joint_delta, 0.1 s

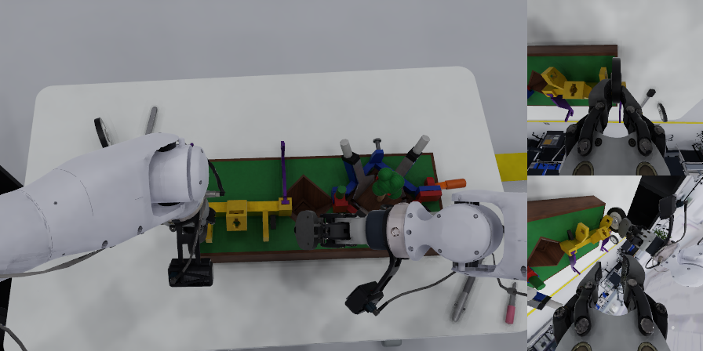R joints 21 -49 -50 -115 -117 10 -2, 381 -12 226, 21 82 -53, -25 57 79, 30. L joints -21 -60 46 -94 128 -37 43, 424 179 142, -1 -1 -100, 4 100 -1, 13. Camera 139 72 1019, 39 -2 -92, -6 -100 0

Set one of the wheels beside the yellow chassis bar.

R500500500500500500500501 L511494497505497497491487
